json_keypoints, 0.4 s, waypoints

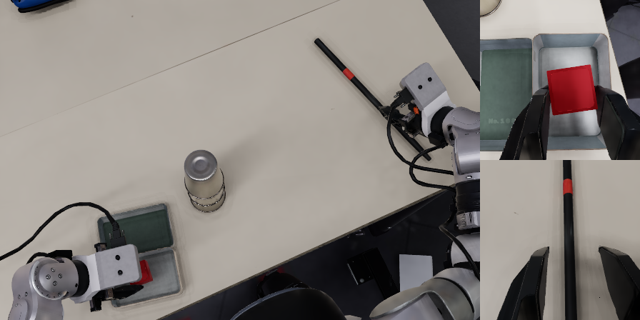R 306 -363 51, 72 19 -67, 24 -97 -2, 40. L 225 138 64, -13 -57 -81, -98 21 1, 33. Camera 81 29 939, 26 -12 -96, -43 -90 0
{"right": {"points": [219.5, -385.7, 131.9, 298.4, -334.1, 51.9, 312.8, -392.7, 51.0]}, "left": {"points": [240.7, 206.1, 161.3, 199.0, 143.5, 64.2, 250.5, 132.3, 63.5]}}

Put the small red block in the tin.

{"right": {"points": [218.9, -386.4, 131.2, 298.2, -335.2, 51.2, 312.2, -393.2, 50.3]}, "left": {"points": [236.5, 201.0, 123.6, 210.6, 135.4, 26.0, 230.2, 131.2, 25.7]}}
